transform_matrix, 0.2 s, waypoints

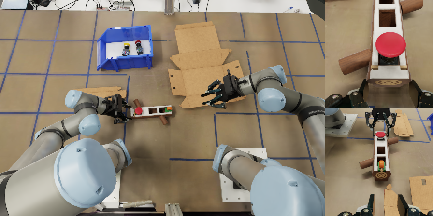R 328 -151 173, -7 76 -64, 100 9 0, 36. L 297 211 46, 4 -61 -79, -100 -8 1, 61. Camera 28 52 959, 31 -1 -95, 0 -100 1
right matrix: -0.056 0.996 -0.071 0.328 0.640 0.090 0.763 -0.151 0.766 -0.003 -0.642 0.173; gripper: 0.036
left matrix: 0.073 -0.996 0.042 0.297 -0.787 -0.083 -0.611 0.211 0.613 0.011 -0.790 0.046; gripper: 0.061

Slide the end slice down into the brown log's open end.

right matrix: -0.055 0.996 -0.070 0.328 0.639 0.089 0.764 -0.151 0.767 -0.003 -0.641 0.173; gripper: 0.035
left matrix: 0.072 -0.997 0.042 0.297 -0.787 -0.083 -0.611 0.211 0.612 0.011 -0.791 0.041; gripper: 0.021
